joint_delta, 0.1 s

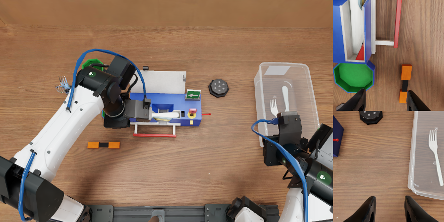R joints -34 51 56 -66 -22 -34, 209 -318 212, 56 5 -82, 9 -100 0, 29. L joints -25 98 89 -79 3 64, 286 108 163, -1 -5 -100, -100 0 1, 40. Camera 53 -32 861, 35 1 -94, -1 -100 -1

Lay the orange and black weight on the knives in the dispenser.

R500500500500500500501 L541431418514487547501
